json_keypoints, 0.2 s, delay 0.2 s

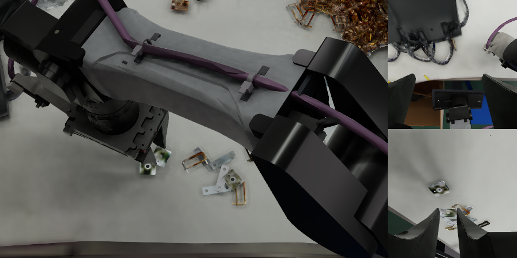R 216 65 43, -1 -1 -100, 90 -43 0, 22. L 270 305 306, 44 0 -90, 2 -100 1, 87. Camera 0 -2 703, 35 2 -94, 0 -100 -2
{"right": {"points": [217.1, 65.8, 162.6, 197.6, 73.6, 42.6, 235.2, 55.5, 42.6]}, "left": {"points": [216.9, 304.9, 414.1, 271.3, 251.5, 307.0, 268.8, 358.5, 305.9]}}

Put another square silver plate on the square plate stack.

{"right": {"points": [205.1, 83.6, 160.3, 193.8, 81.6, 40.5, 213.8, 81.5, 40.3]}, "left": {"points": [216.9, 304.9, 414.1, 271.3, 251.5, 307.1, 268.9, 358.5, 306.0]}}
